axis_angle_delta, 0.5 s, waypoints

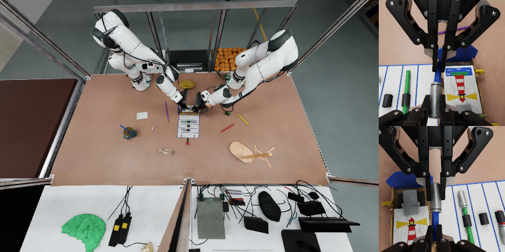R 366 -10 142, 12 47 -88, 99 -16 6, 9. L 377 53 141, -9 -63 -77, -99 11 2, 17. Camera 859 38 1039, -33 -2 -94, 0 100 -2

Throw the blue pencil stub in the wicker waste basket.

right position: -1.0 -4.6 -0.2; rotation: -0.87 -0.13 0.48 2.2; gripper: 0.0
left position: 0.1 0.5 -0.4; rotation: 0.68 0.58 0.44 0.5; gripper: 0.0
